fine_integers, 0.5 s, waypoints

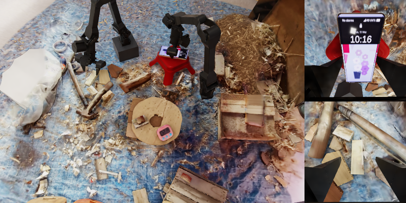R 305 -333 64, 42 16 -90, 35 -94 -1, 86. L -99 7 153, 0 0 -100, 90 43 0, 78. Camera 706 525 1141, -39 -33 -86, -65 76 0
30474,-33265,6396,-29312,-5234,-6871,8559,-9865,736,15293,16760,26565,55,7782

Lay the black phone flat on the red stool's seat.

30484,-33271,6404,-29322,-5217,-6862,8559,-9904,848,13841,16673,26621,61,7430
